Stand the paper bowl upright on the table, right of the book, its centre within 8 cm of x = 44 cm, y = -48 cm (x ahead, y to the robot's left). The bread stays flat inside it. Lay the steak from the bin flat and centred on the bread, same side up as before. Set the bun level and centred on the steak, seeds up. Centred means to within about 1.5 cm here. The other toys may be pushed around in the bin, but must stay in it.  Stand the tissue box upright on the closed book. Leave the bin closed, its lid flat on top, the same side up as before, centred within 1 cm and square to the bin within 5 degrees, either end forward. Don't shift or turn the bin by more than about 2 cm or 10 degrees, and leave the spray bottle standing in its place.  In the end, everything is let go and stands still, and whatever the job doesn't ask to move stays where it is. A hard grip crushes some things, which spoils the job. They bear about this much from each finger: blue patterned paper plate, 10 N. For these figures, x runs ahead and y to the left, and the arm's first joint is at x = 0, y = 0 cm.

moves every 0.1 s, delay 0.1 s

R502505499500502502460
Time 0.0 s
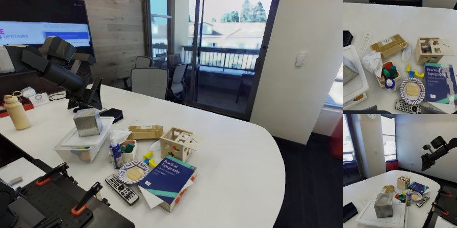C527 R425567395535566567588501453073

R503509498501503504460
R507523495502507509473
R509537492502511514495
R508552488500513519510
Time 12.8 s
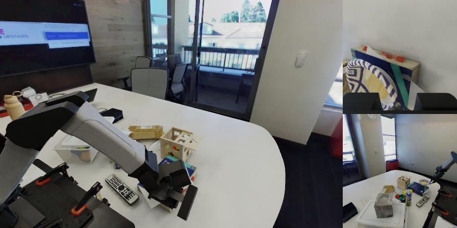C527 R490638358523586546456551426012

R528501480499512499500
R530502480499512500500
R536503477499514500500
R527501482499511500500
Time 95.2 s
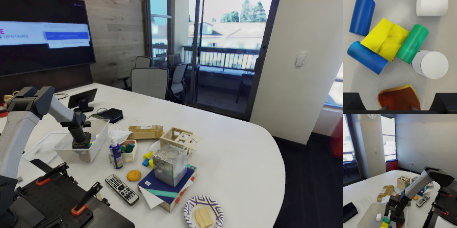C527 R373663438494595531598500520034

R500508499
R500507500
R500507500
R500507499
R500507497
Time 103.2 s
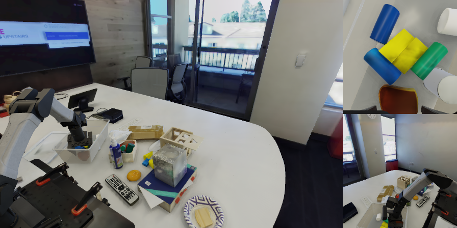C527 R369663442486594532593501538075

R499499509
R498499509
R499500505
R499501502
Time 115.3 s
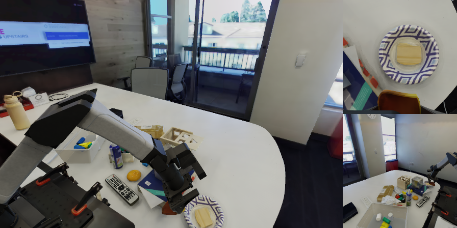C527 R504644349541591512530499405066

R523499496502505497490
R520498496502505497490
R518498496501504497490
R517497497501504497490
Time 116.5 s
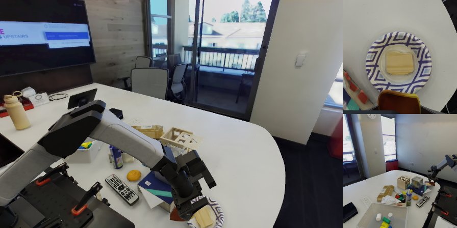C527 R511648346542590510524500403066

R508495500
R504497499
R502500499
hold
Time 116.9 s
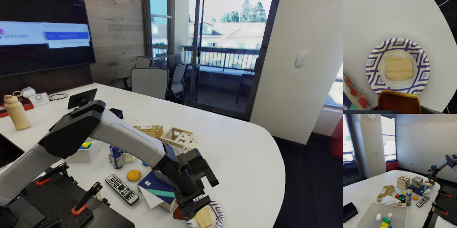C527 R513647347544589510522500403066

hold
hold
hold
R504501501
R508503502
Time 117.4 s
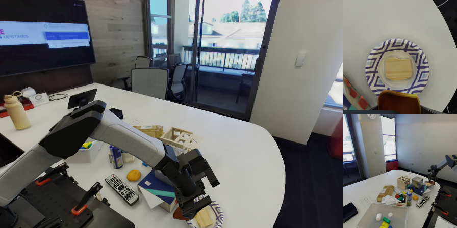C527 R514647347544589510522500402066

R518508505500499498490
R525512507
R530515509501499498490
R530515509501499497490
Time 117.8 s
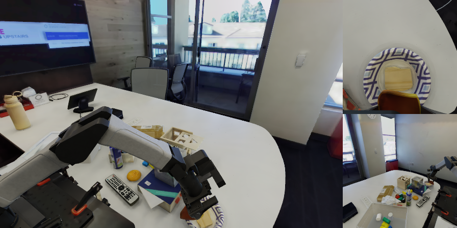C527 R521649348546588510522500402066

R521510508
R516510507
R513510506
R512510506
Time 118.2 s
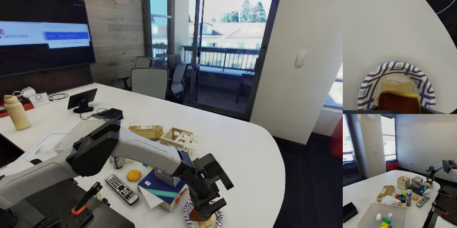C527 R529654350548587511522500402066

R506512505
R503512504
R502511504
R501509504
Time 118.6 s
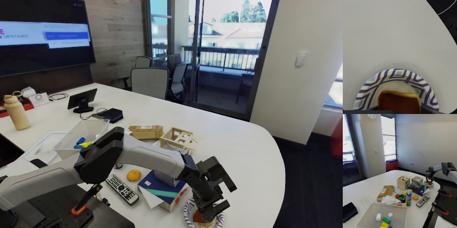C527 R532658351548587511522500402066

R501508504
R500508503
R501509503
R500508504
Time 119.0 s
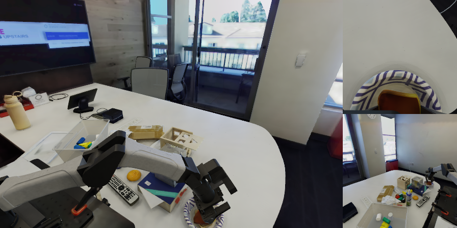C527 R533660351548587511522500402066

R499505504
R498502503
R499501503
R499500503
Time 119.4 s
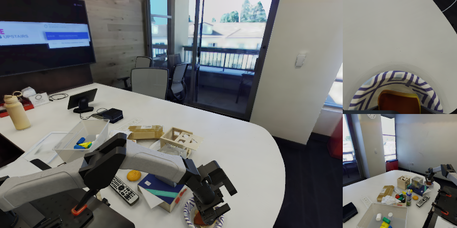C527 R533662351548587511522500402066

R499500503
R499501502
R499501501
hold
hold
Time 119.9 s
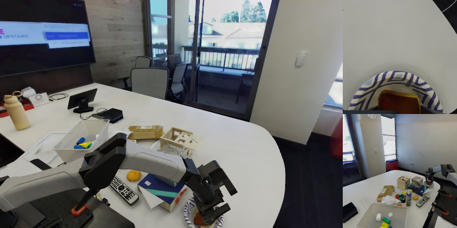C527 R533662351548587511522500402066

R499501501500500499514
R499500501500500499510
R498501500500500500508
R496501500
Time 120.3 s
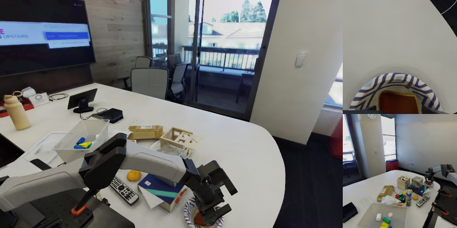C527 R533662351549586511522500402076

R497499500
R498499500
R499497500
R503493501
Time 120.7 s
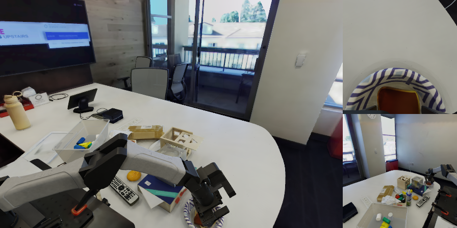C527 R532664351547588511522500402074

R503493501
R505492501
R505491502
R505491502
R505491501
R504492501
R504492501
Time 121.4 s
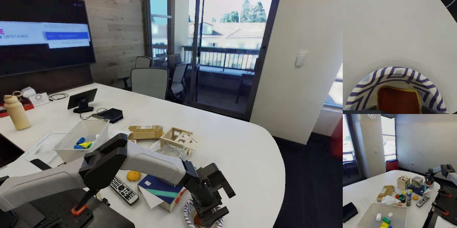C527 R531664350547588511522500402074

R504493501
R502496501
hold
hold
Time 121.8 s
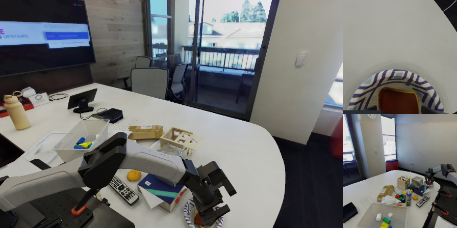C527 R532662351548587511522500402074

hold
R502496501
R503492501500500499500
R506481502501500497500
R508472502501500495500
R505457502501499495500
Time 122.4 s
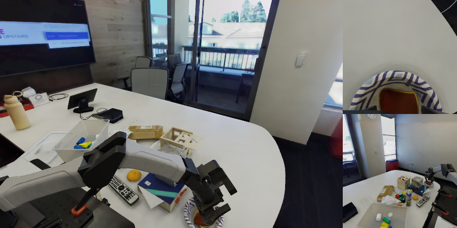C527 R533660351549586511522500402074

R499450501501498497500
R487444500500496500500
R476444499499494504500
R462454503500492505500
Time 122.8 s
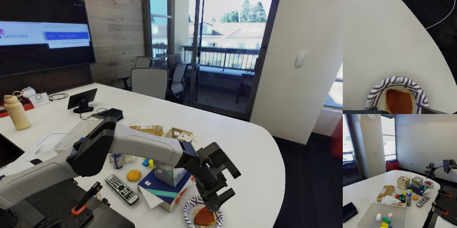C527 R534640351553584512522500403074

R455464509501490504500
R450483514501489504500
R451496519501489503500
R450505520500489503500
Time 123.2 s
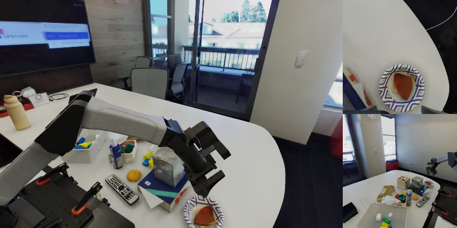C527 R522624352552584516528501404074

R460510514500492504500
R462508512500492503500
R461504512501492502500
R454502513500492502500
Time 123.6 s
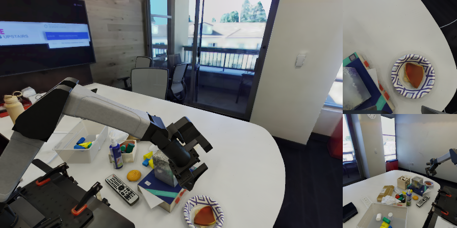C527 R510623357551584520535502406074

R463502513501493502500
R463503514501492502500
R460505513501492502500
R452506513500492503500
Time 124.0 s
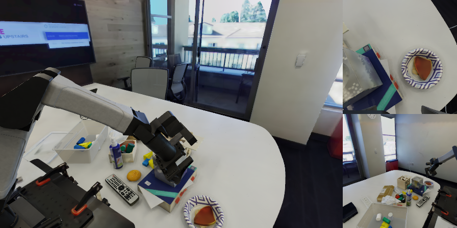C527 R499620361551583524540502409074

R461506512500493503500
R462505513500493502500
R461505512501493502500
R453506513500493503500
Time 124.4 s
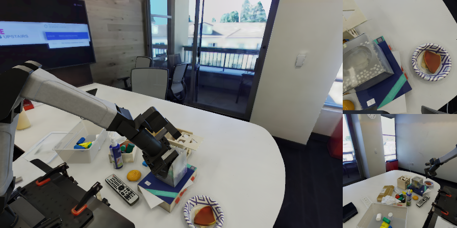C527 R487618365550582528546502412074

R463507511500494503500
R463508513501494502500
R461510513501494502500
R453512515500493503500
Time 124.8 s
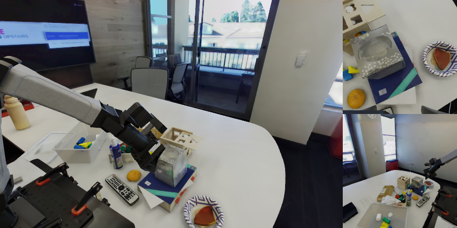C527 R476615369549581533553503415074

R463511513500495504500
R464511513499495503500
R463512513499495502500
R456514515499494502500
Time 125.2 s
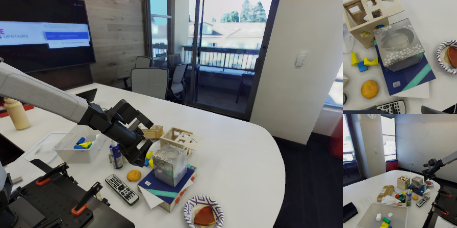C527 R465615376546580539560504420074

R465514510499496503500
R467514509498497503500
R465514510498497502500
R458514514498495501500
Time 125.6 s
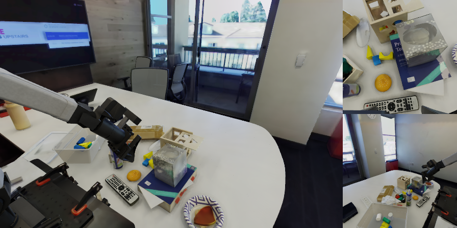C527 R454615382544579544566506425074

R467514509498496502500
R469514508498497502500
R467514509498497501500
R459514512498495501500
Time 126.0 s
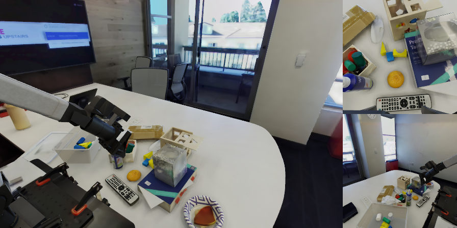C527 R443615388541577548571506430074

R467514507497497501500
R469514506497497501500
R468514508497497501500
R462514511497496501500
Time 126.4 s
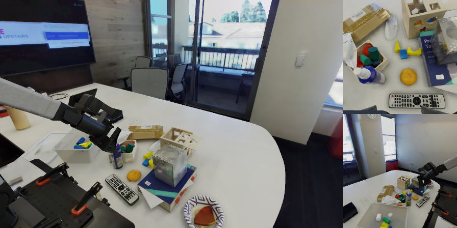C527 R432615394538576552576506436074

R470514507497497501500
R471514506497498500500
R469514507497498500500
R463514511498496499500
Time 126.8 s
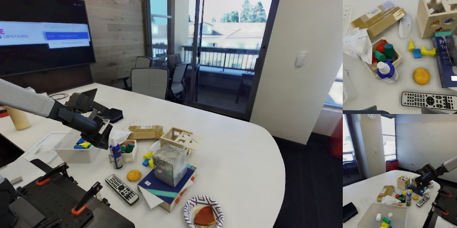C527 R421615400535575556581506441074

R472515506497497500500
R473517505496498500500
R471518506496498500500
R464519511496496499500
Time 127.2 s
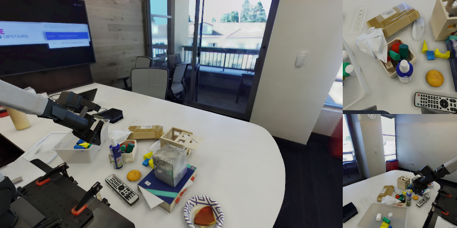C527 R410614405532573560585507447074

R473519508495497500500
R475518510495497499500
R474514516497497498500
R466512521498495498500
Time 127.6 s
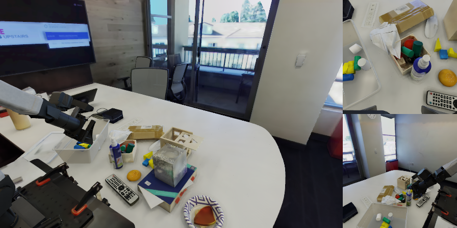C527 R399616409528574562588506453074

R474512517498497499500
R476513517498498498500
R474514519498497498500
R467514523498495498500
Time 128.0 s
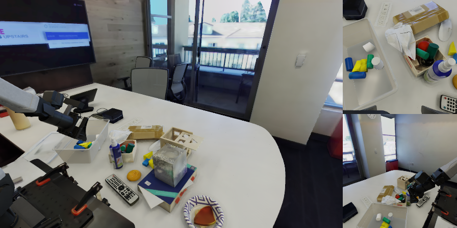C527 R388616415524572564591505460074

R475514517498497498500
R476514517498497498500
R474516519498497498500
R467517523498495497500
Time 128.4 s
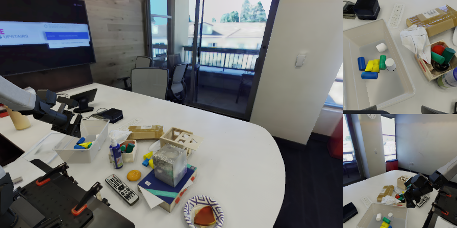C527 R378617421521571567594505466074

R474517517498496498500
R474516517498496497500
R473517519498496497500
R467518522498495497500
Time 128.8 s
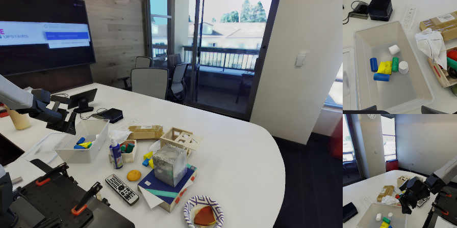C527 R368617428517570570596505472074

R474519515497496497500
R475520515497496497500
R473521517497495497500
R468523520497494496500
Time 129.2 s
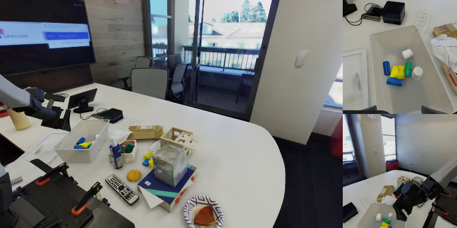C527 R358617435513568573598505478074

R474523513496495496500
R474524513496495495500
R473524516496494495500
R468524521497493495500
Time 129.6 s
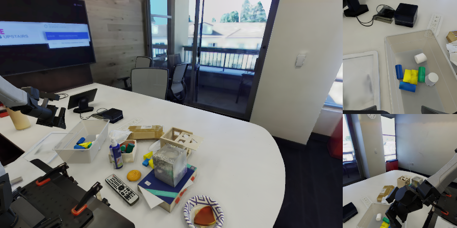C527 R347617442508566574599505484074

R475525513496494495500
R475527513496494495500
R473529515496493494500
R468531519496492494500
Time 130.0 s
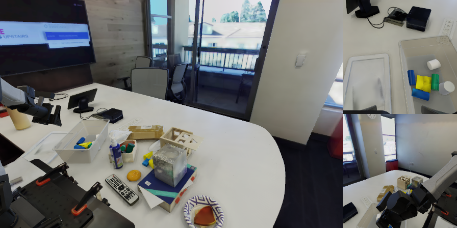C527 R337617448504565576599505491074

R477531511496494494500
R481541508496495494465
R483550509496495495465
R486552509496496495479
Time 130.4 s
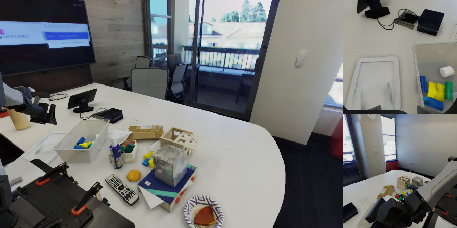C527 R328620454501564577600503496049

R490561503495496494500
R494563500495497495505
R497563499495498495500
R499559497495498496500
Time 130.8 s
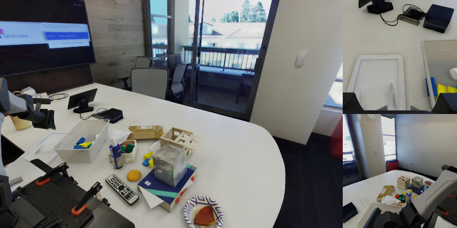C527 R324631457500564577600502499038

R500553496496498496500
R500547496496498496500
R501545494495498496500
R502544493495498496500
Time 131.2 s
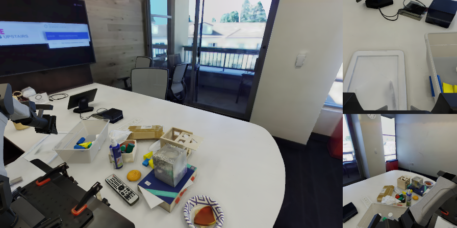C527 R323639458499564577600502499038

R501541494495498496500
R501539494496498496500
R501538494496498496500
R502539493495498496500
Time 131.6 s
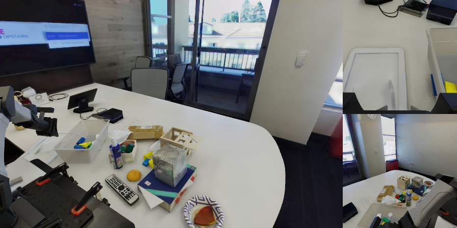C527 R323643458499564577600502499038

R502540492495499496500
R502536493495499496500
R502533493496499496500
R501529493496499497500
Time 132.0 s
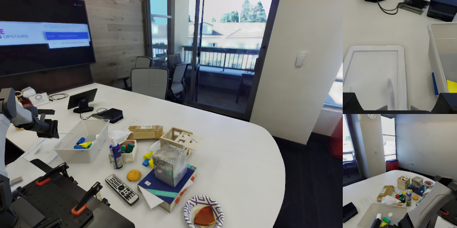C527 R323646458500565576600502499038

R501529493496499497500
R502529493496499496500
R502529493496498496500
R502526492496499496500
R503518494497499497500
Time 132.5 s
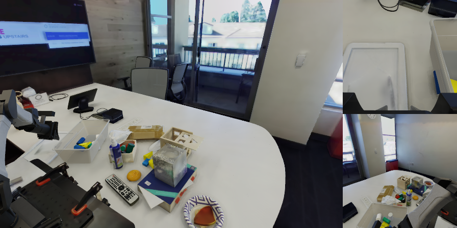C527 R323650457500566575600500500038

R502507498
hold
R501498501
R501498501
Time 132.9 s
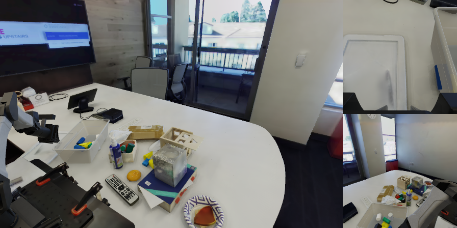C527 R324654456501567574600498501038

R501498501
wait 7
R501501504
R501504508
R502511516
R503520519500499500500
R508526513
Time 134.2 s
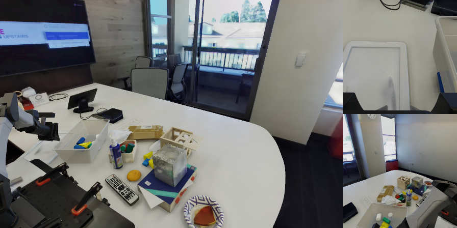C527 R322652460500564576600500501038

R510529508496499499500
R508526507496499500500
R503521507497498501500
R501518505498498501500
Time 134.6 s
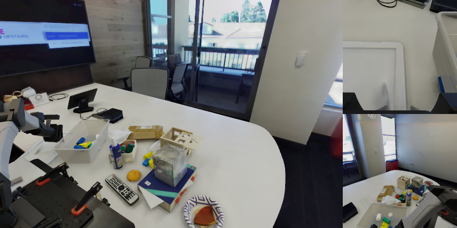C527 R324658465502565576600498499038

R501517502497498501500
R501518499497498500500
R501519498496498500500
R502520497496498500500
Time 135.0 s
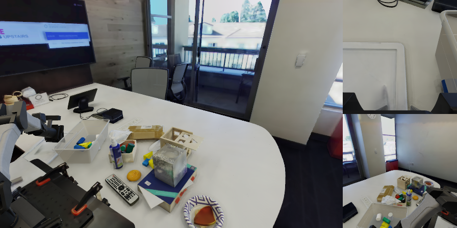C527 R324660467501564577600499500038

R502520497496499500500
R502517496496499500500
R502514496497499501500
R502512497497499501500
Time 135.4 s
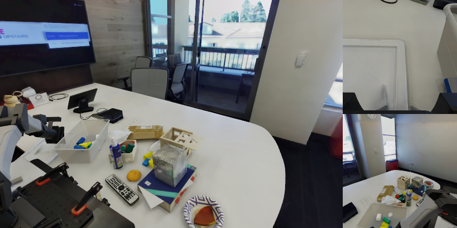C527 R324662466501565576600498500038

R502511497497499501500
R502511497
R502511497
R502510497
R502508497
R500503498
